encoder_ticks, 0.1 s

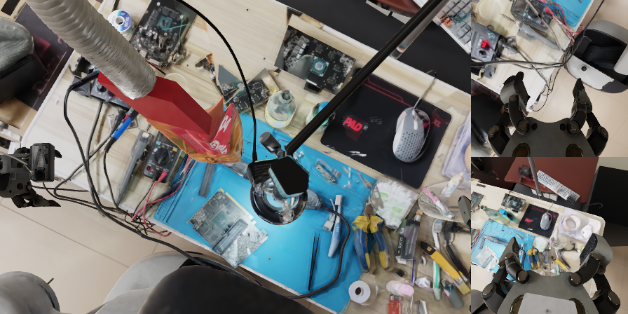R joints -77 -52 110 -125 -37 -5 79, 457 -332 328, 78 25 -58, 30 -95 -1, 121. L joints 164 -38 -139 -113 74 -54 9, 166 409 130, 30 -53 -80, -87 -49 0, 89. Camera 217 29 1153, 14 7 -99, 43 -90 0
1169,1459,3302,622,1629,1995,2942,121,3918,1613,465,762,2888,1438,2148,89

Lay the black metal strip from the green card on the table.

1169,1459,3302,622,1629,1995,2942,121,3951,1568,508,593,2818,1523,1966,71
